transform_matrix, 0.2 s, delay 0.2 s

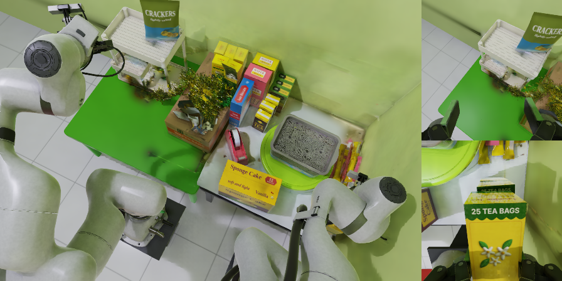R 256 -408 216, -2 0 -100, 2 -100 0, 55. L 317 509 543, 58 40 -71, 57 -82 1, 91. Camera -68 -78 1239, 35 17 -92, 43 -90 0
right matrix: 1.000 0.018 -0.016 0.256 0.018 -1.000 0.002 -0.408 -0.016 -0.002 -1.000 0.216; gripper: 0.055
left matrix: 0.576 0.574 0.583 0.317 0.409 -0.819 0.402 0.509 0.708 0.007 -0.706 0.543; gripper: 0.091

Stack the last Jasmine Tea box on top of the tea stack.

right matrix: 1.000 0.013 -0.003 0.261 0.013 -1.000 -0.004 -0.412 -0.003 0.004 -1.000 0.209
